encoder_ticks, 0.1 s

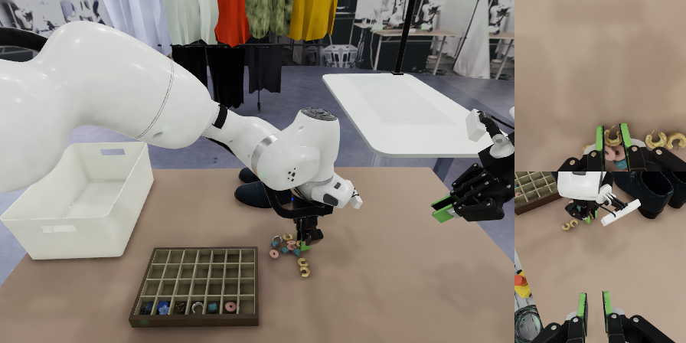R joints -11 -58 -1 -166 37 113 -91, 310 -339 207, 22 53 -82, 92 -38 0, 22. L joints -36 28 -17 -100 12 128 19, 406 -109 16, 0 0 -100, -97 -25 0, 24. Camera -95 4 577, 82 0 -57, 0 -100 0
1926,1393,2034,158,2473,3333,1018,22,1634,2367,1857,905,2188,3508,2269,24

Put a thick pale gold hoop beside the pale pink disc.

1926,1393,2034,158,2473,3333,1018,22,1636,2341,1852,913,2177,3476,2277,0
